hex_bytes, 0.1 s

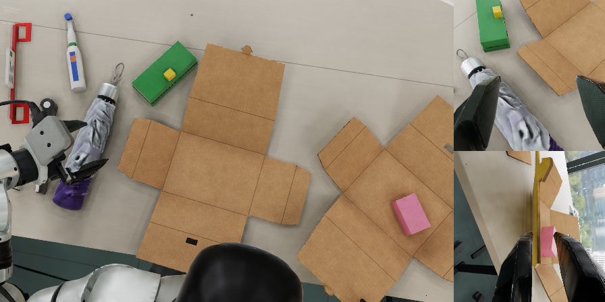R 206 843 -65, -6 34 94, 32 -88 34, 19. L -212 797 189, 68 58 44, 54 0 -84, 65. Camera 922, 0 98 22, 100 0 0

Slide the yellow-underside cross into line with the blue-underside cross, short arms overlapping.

8057FF7F7800800800C1D80080080080080080033F
